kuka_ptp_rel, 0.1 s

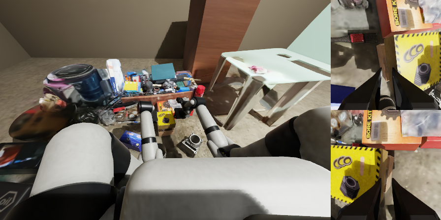R joints -5 0 -13 -96 21 76 2, 549 -25 143, 33 38 -86, 27 -91 -30, 19. L joints 11 -15 0 -116 -41 85 -44, 522 127 140, 41 -30 -86, 0 -94 33, 19. Torso joints 11. Base. Camera 63 62 726, 69 -2 -73, -2 -100 1

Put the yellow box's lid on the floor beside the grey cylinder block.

R: PTP_REL {A1 0.01, A2 0.09, A3 0.02, A4 0.04, A5 0.02, A6 -0.08, A7 -0.17}
R: GRIP(19.4)
L: PTP_REL {A1 -0.08, A2 -0.11, A3 0.04, A4 0.16, A5 -0.09, A6 -0.06, A7 0.01}
L: GRIP(20.0)
